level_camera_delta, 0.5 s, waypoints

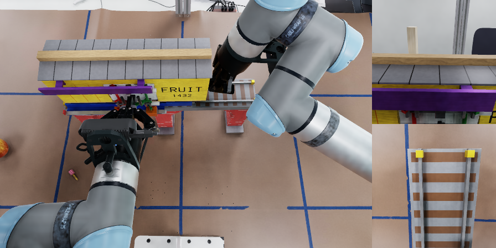R 78 566 320, -26 97 -1, 2 0 -100, 21. L -123 493 232, -2 37 93, 100 -1 2, 0. Camera 806, 1 94 35, 100 -1 0

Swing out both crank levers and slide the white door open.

R500500500500500500479 L499509511499501501515
